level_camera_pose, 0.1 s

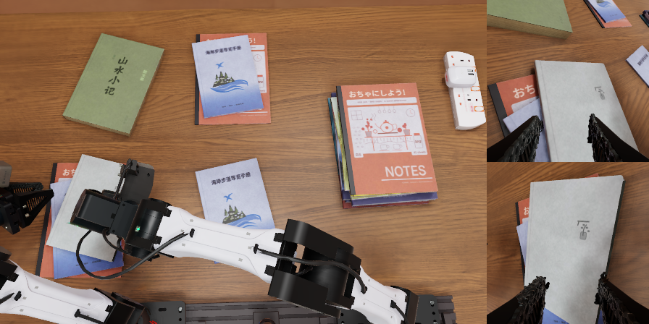R -252 797 179, -47 80 37, 85 52 -7, 37. L -406 799 209, 62 54 57, 79 -43 -45, 37. Camera 897, 0 95 32, 100 0 0
R437699295453580537585552493037 L399700302562554557579457455037

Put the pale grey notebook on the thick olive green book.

R437699295453580537585552493036 L399700302562554557579457455036
